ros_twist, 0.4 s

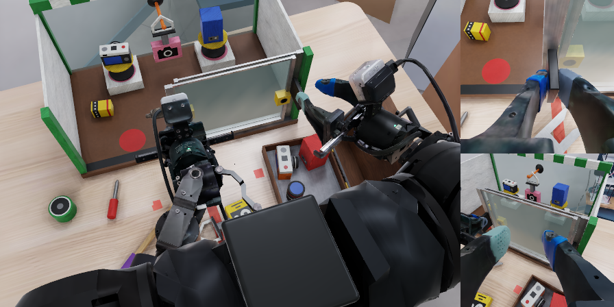R 268 -175 280, 90 39 -21, 40 -92 -1, 33. L 371 16 138, 87 -4 -48, -5 -100 0, 8. Camera -51 66 787, 45 -16 -88, -34 -94 0

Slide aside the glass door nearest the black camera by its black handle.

right_twist: {linear: {x: 0.000, y: 0.000, z: 0.000}, angular: {x: 0.00, y: 0.00, z: 0.00}}
right_gripper: {position: 0.034}
left_twist: {linear: {x: -0.001, y: -0.008, z: -0.002}, angular: {x: 0.00, y: 0.00, z: 0.00}}
left_gripper: {position: 0.000}
